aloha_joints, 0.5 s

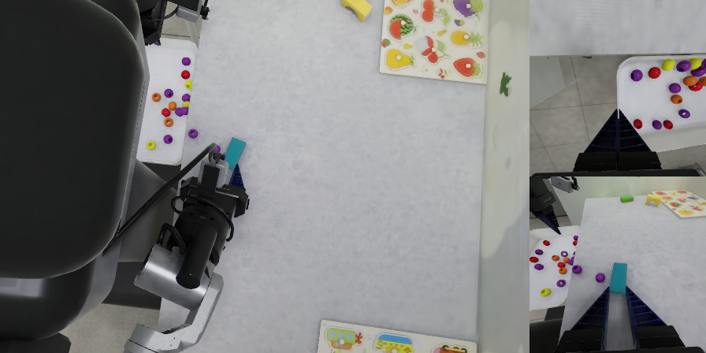R joints -15 -36 70 -111 -31 28 -109, 139 94 17, 9 81 -58, 99 -12 0, 30. L joints 61 34 5 -121 47 49 104, -48 354 -25, 9 -13 -99, 1 -99 13, 2. Camera 230 -78 923, -2 17 -98, 99 12 0
[1.067, 0.601, 0.086, -2.106, 0.824, 0.861, 1.815, 0.02, -0.268, -0.626, 1.221, -1.929, -0.534, 0.490, -1.897, 0.29]

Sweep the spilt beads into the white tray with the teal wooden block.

[1.067, 0.601, 0.086, -2.106, 0.824, 0.861, 1.815, 0.00, -0.374, -0.579, 1.331, -1.888, -0.614, 0.495, -1.964, 0.00]
